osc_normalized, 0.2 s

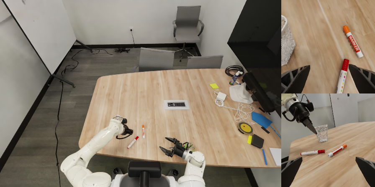R 362 -147 98, 50 86 -12, 83 -52 -19, 89. L 454 136 102, 33 -30 -90, -35 -92 18, 66. Camera -84 2 1196, 66 3 -75, 3 -100 -2

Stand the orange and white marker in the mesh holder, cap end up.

[0.000, 0.000, 0.000, 0.000, 0.000, 0.000, -0.99, 0.048, -0.144, -0.010, 0.097, 0.126, -0.346, -0.35]
